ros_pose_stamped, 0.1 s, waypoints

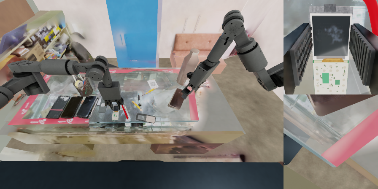R 438 -248 142, 6 5 -100, 63 -77 0, 81. L 433 154 15, 0 0 -100, 5 -100 0, 34. Base. Head 0 52. Camera 59 -1 604, 63 0 -78, 0 -100 0
right_pose: {position: {x: 0.4379, y: -0.2479, z: 0.1425}, orientation: {x: -0.941, y: -0.335, z: -0.040, w: 0.014}}
right_gripper: {position: 0.0806}
left_pose: {position: {x: 0.4327, y: 0.1538, z: 0.0147}, orientation: {x: -1.000, y: -0.025, z: -0.002, w: 0.000}}
left_gripper: {position: 0.0341}
base: {forward: 0.0000, left: 0.0000, turn_left: 0.000}
head: {pan: 0.000, tilt: 0.900}

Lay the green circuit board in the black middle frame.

right_pose: {position: {x: 0.4379, y: -0.2479, z: 0.1423}, orientation: {x: -0.941, y: -0.335, z: -0.041, w: 0.015}}
left_pose: {position: {x: 0.4323, y: 0.1540, z: 0.0139}, orientation: {x: -1.000, y: -0.027, z: 0.001, w: 0.003}}
left_gripper: {position: 0.0301}
head: {pan: 0.000, tilt: 0.896}
